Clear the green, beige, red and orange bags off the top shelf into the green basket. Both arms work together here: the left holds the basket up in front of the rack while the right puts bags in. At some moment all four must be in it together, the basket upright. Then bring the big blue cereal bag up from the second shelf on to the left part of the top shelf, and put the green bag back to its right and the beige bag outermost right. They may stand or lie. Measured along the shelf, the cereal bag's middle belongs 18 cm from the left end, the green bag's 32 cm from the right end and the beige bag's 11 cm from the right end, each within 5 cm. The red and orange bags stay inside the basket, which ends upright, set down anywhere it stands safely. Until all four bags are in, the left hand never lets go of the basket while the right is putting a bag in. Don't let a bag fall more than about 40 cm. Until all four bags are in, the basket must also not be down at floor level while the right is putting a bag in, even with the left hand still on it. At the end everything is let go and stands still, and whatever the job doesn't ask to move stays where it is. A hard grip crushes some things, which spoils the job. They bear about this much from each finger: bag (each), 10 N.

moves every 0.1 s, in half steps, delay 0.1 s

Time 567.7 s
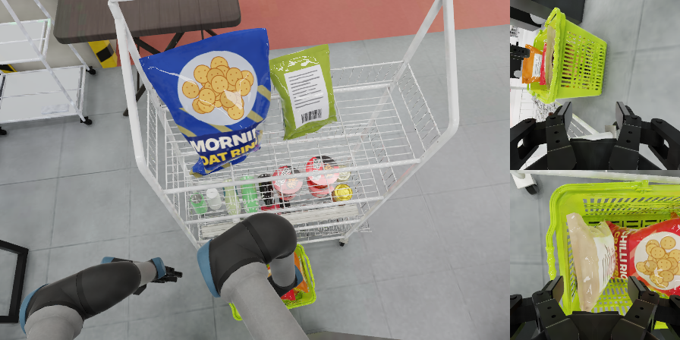C565 R487855287505600500598495519073 L418867294585553493447582477051

R493496502
R493496502
R496498501
hold
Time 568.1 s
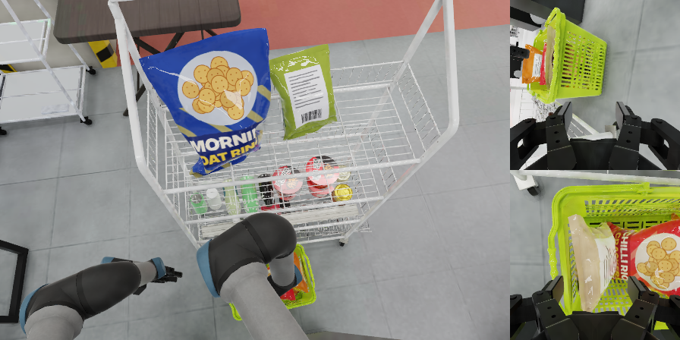C565 R486855287504600500598496519073 L418867294585553493447582477051

hold
hold
R498504500500500502487
R498510500500498502487
R500518498500498502488
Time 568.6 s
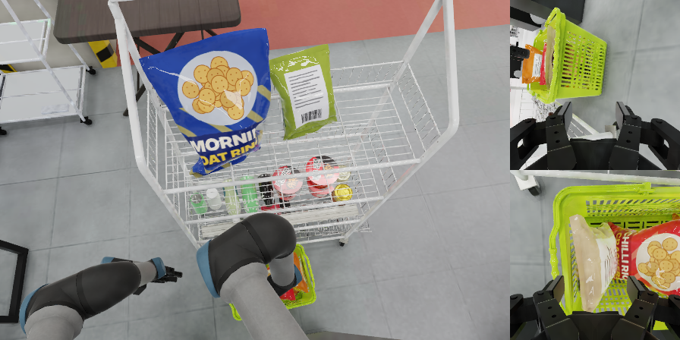C565 R486855287504600500598496519066 L418867294585553493447582477051

R503522497500496500500
R505520495
R505520497
R505520497
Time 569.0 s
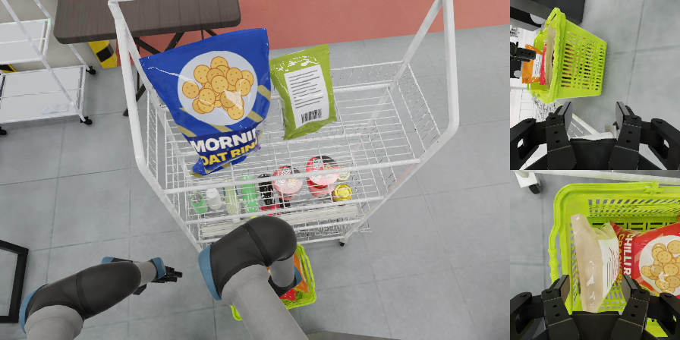C565 R486858287503600501598497521060 L418867294585553493447582477051

R505520497500498500500
R505516495
R505514497
R505514497
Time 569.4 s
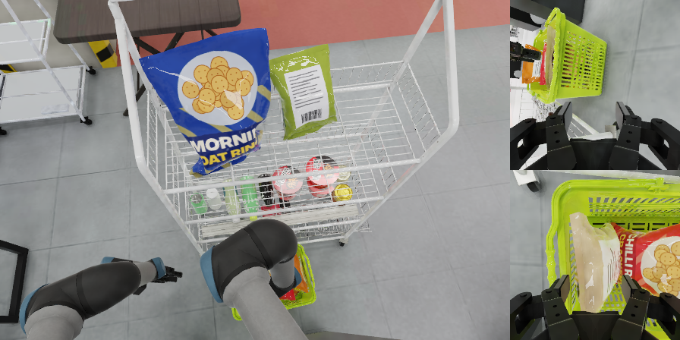C565 R486861287503600501598497522060 L418867294585553493447582477051

R505514497
R505512497
R505512497
R505508497
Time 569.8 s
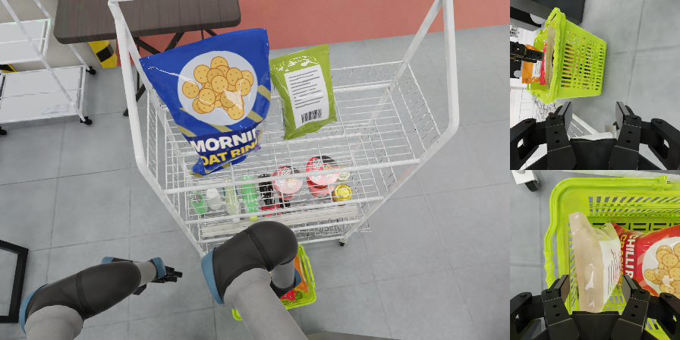C565 R486862287503600501598497522060 L418867294585553493447582477051

R505508497
R505508497
R505510497
R505510497
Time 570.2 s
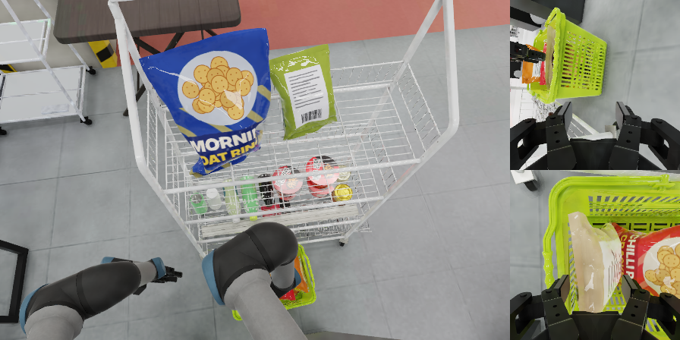C565 R486863287503600501598497522060 L418867294585553493447582477051

R505510497
R505508497
R505508497
R505508497
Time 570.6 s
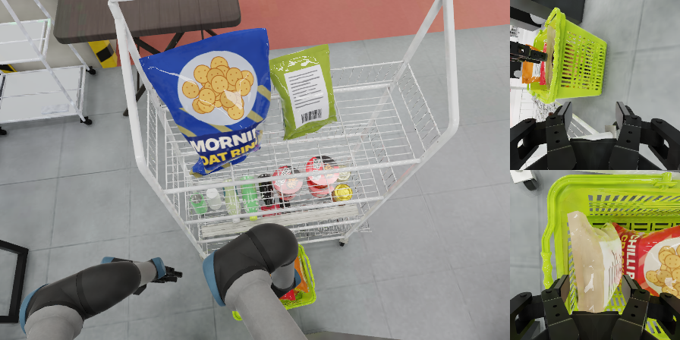C565 R486864287503600501598497522060 L418867294585553493447582477051

R505508497
R505508497
R505508497
R505510497
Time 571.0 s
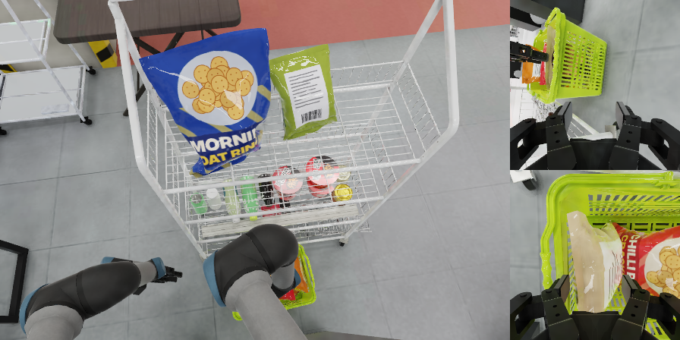C565 R486865287503600501598497522060 L418867294585553493447582477051

R505510497
R505508497
R505504497
R505502497
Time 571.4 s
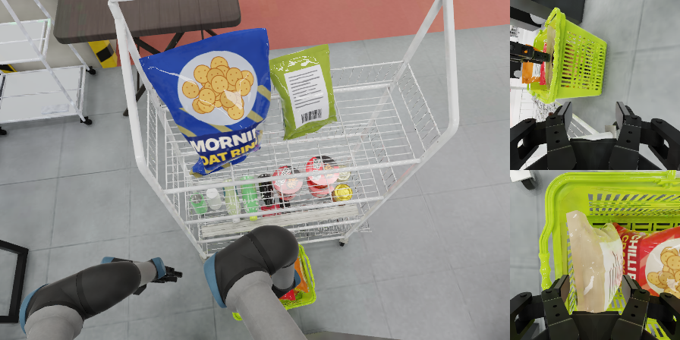C565 R486866287503600501598497522060 L418867294585553493447582477051

R505502497
R504502499
R504502499
hold
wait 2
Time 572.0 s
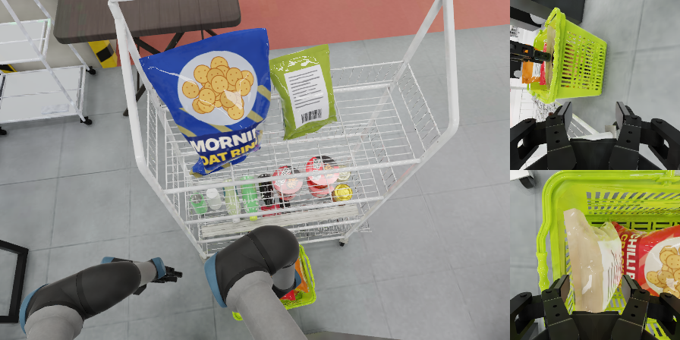C565 R486867287503600501598497522060 L418867294585553493447582477051

hold
R504502501
R508504502500500498500
R512508501501500496500
R516512504
R512510503
R512510503500500498500
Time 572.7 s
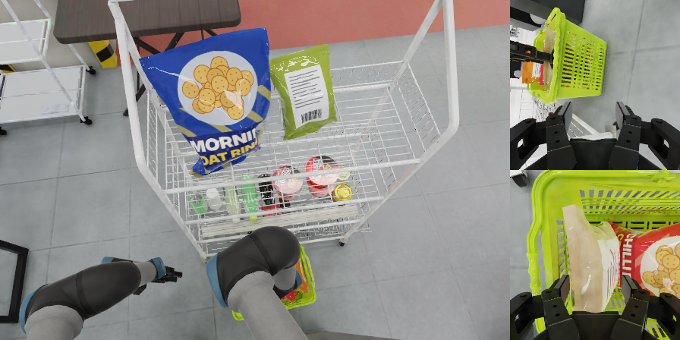C565 R489868287505600501597495522060 L418867294585553493447582477051

R510510502
R512512503501500496500
R506508501
R506508501
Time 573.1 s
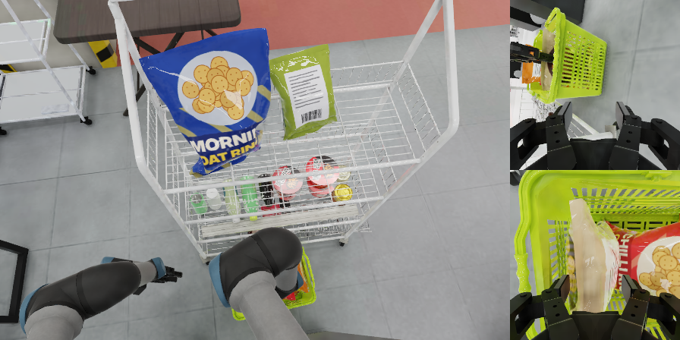C565 R491870288506600501597494522060 L418867294585553493447582477051

R506508501
R506510499
R506508499
R504506501
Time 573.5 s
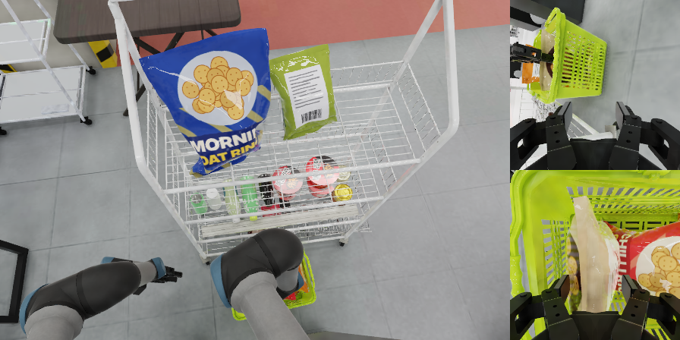C565 R492871288507600501597493522060 L418867294585553493447582477051

R504504501
R502506500
R504506501
R503506503
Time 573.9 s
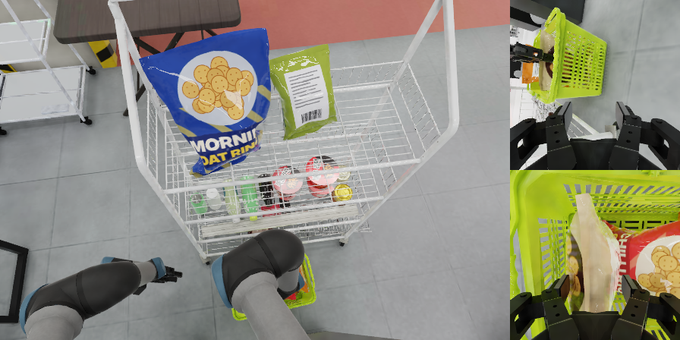C565 R492872288507600501597493522060 L418867294585553493447582477051

R503506503
R504506501
R504506501
R504504501
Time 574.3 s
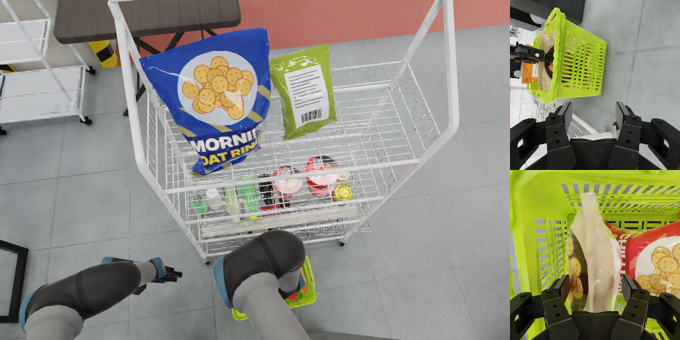C565 R493873288507600501597493522060 L418867294585553493447582477051

R501504502
R502504500
R502506500
R504506501
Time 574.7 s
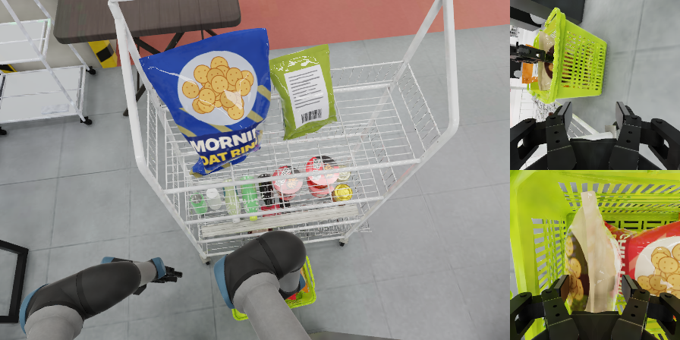C565 R493874288507600501597493522060 L418867294585553493447582477051

R503506503
R502506500
R502504500
hold
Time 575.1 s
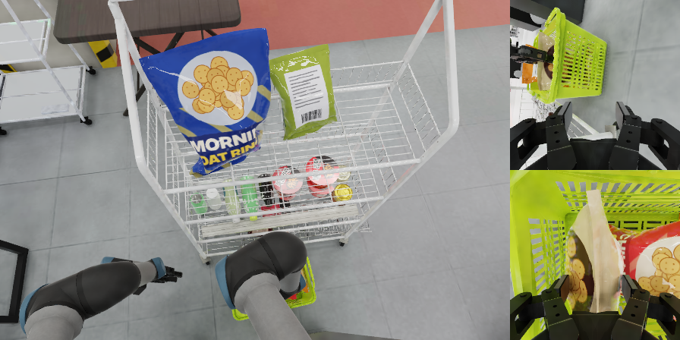C565 R494875288506600501597493522060 L418867294585553493447582477051

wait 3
R500502500
R500504500
R500506500
R500504500
hold
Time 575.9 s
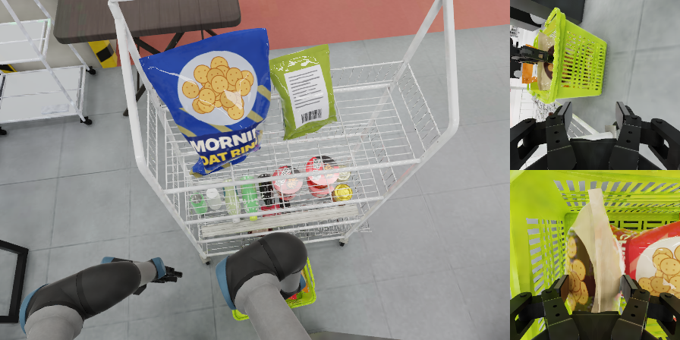C565 R494876288507600501597493522060 L418867294585553493447582477051

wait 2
R500502500
R500504500
R500506500
R500504500
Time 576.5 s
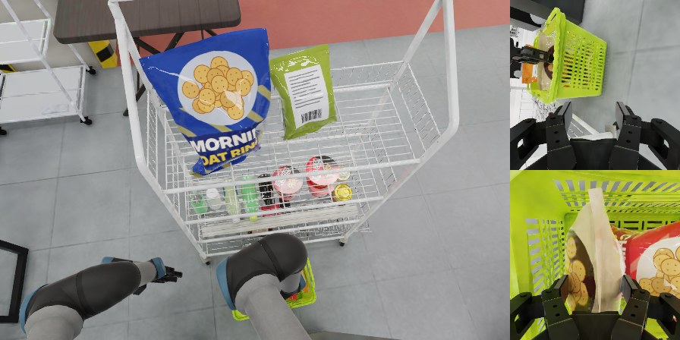C565 R494876288507600501597493522060 L418867294585553493447582477051

hold
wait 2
R500502500
R500504500
R500506500
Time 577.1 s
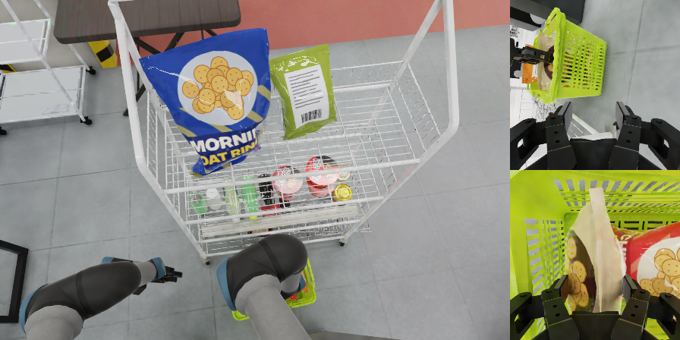C565 R494877288507600501597493522060 L418867294585553493447582477051

R500504498
hold
hold
hold
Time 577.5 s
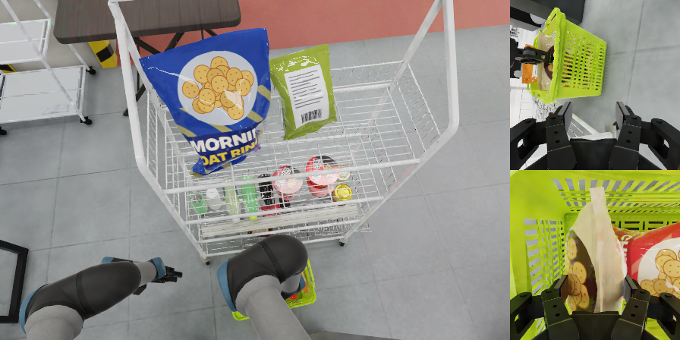C565 R494877288507600502597493522060 L418867294585553493447582477051

R502502499
R502504500
R500504500
hold
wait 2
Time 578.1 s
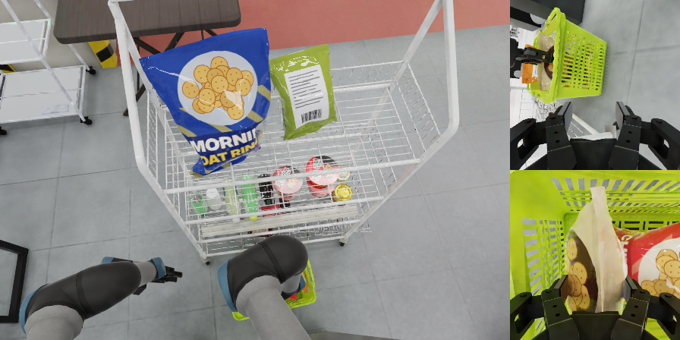C565 R494878288507600501597493522060 L418867294585553493447582477051

R500502498
R500504498
R500504500
hold
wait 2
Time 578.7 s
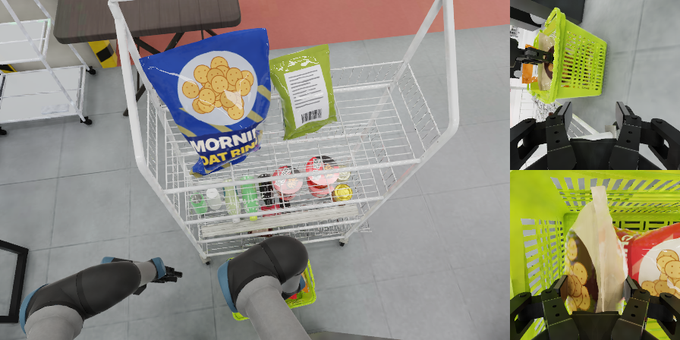C565 R494878288507600502597493522060 L418867294585553493447582477051

R500504498
R500506498
R502504499
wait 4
R500500498
R500498498
hold
hold
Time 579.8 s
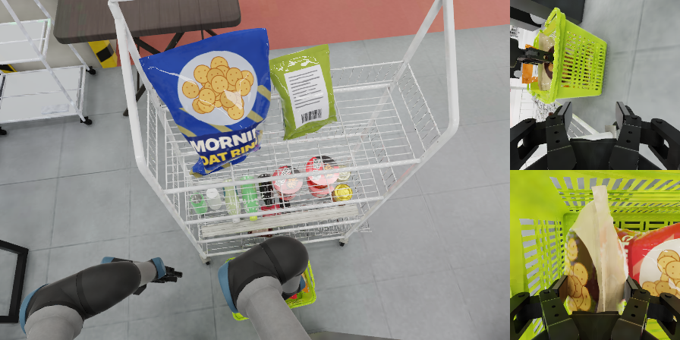C565 R494878288507600502597493522060 L418867294585553493447582477051

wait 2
R500494498
R500488498
R500478500
R498470501
R497474505
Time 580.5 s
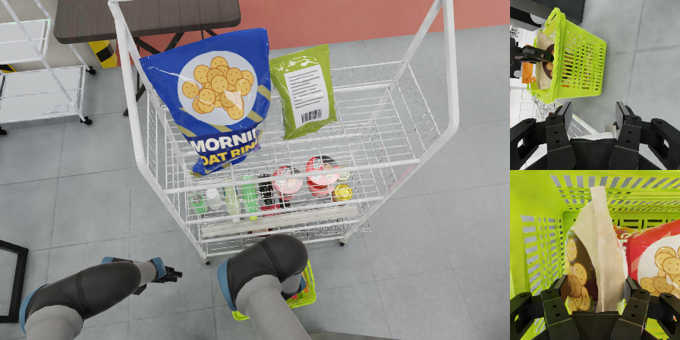C565 R494876287507600501597493522060 L418867294585553493447582477051

R497474505
R496470507
R494472507
R494472509
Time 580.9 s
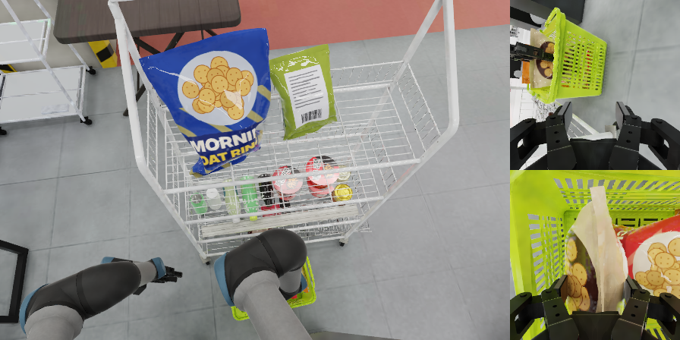C565 R495872287507600501597493522060 L418867294585553493447582477051

R494470509
R496472509
R494478509
R496484507
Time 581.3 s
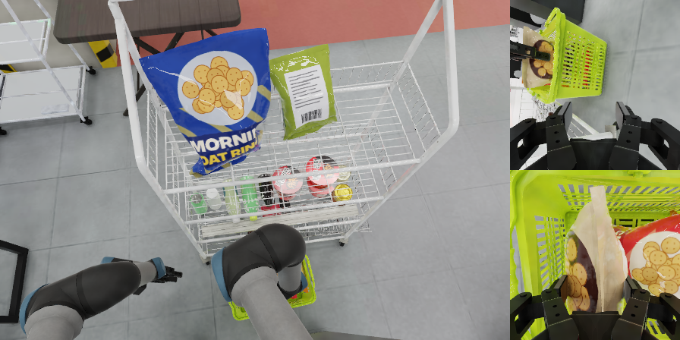C565 R495868287507600501597493522060 L418867294585553493447582477051

R494486507
R494490507
R494494509
R496494509
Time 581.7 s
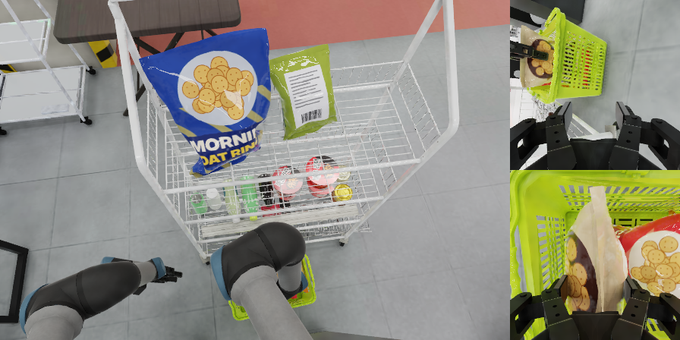C565 R495867287507600501597493522060 L418867294585553493447582477051

R496496509
R496496507
R497496505
R497498503
hold
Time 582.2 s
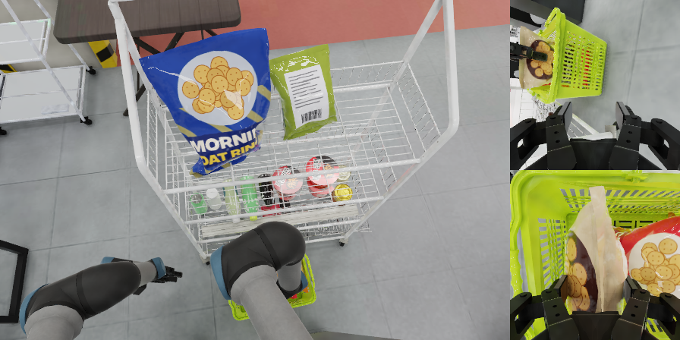C565 R494866288507600501597493522060 L418867294585553493447582477051

hold
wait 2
R500490500
R503460503
R509420504
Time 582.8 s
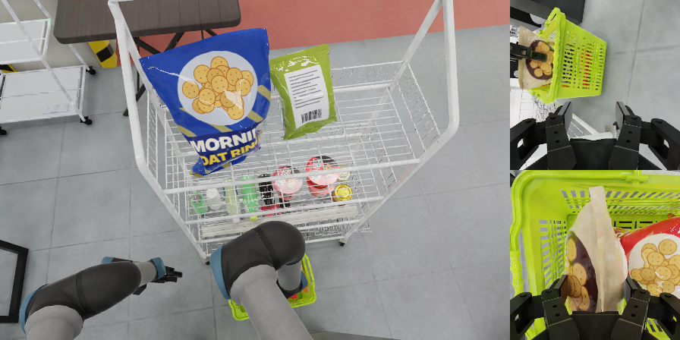C565 R494865288507600501597493522060 L418867294585553493447582477051

R516382504
R521358499
R524346494
R525352490
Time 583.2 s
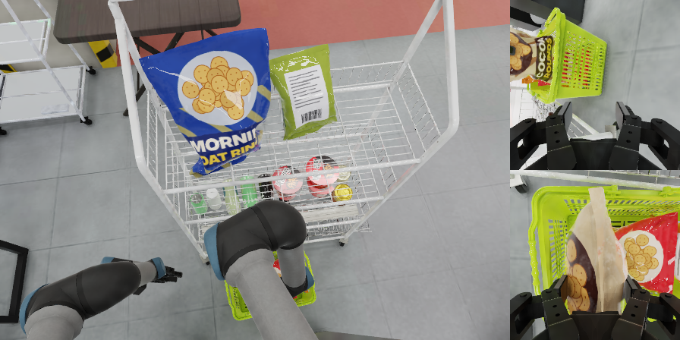C565 R497843288507600501597493522060 L418867294585553493447582477051

R523374489
R516416492
R509462496
R502490499
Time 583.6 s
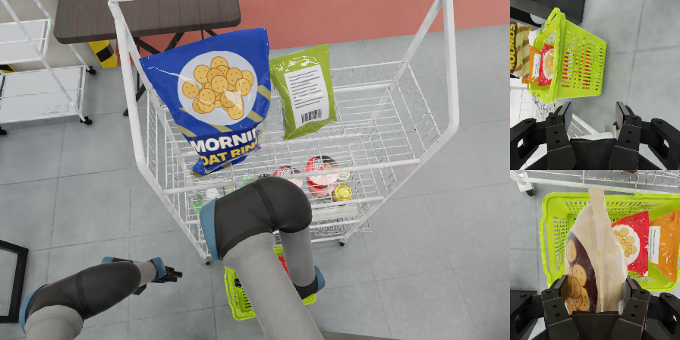C565 R501823286507600501597493522060 L418867294585553493447582477051

hold
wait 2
R501488504
R499456512500510500500
R497410522500520500500
